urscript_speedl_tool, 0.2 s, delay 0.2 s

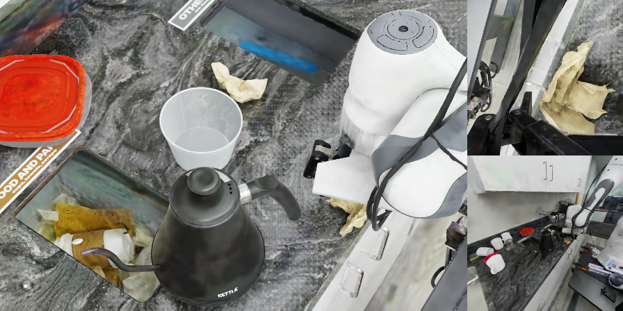R 170 913 548, 0 100 0, -97 0 24, 88. Camera 928, 0 83 56, 100 0 0

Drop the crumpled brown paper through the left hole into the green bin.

speedl(in_tool([0.000, 0.003, 0.003, 0.00, 0.00, 0.00]), a=5)
rq_move(115)
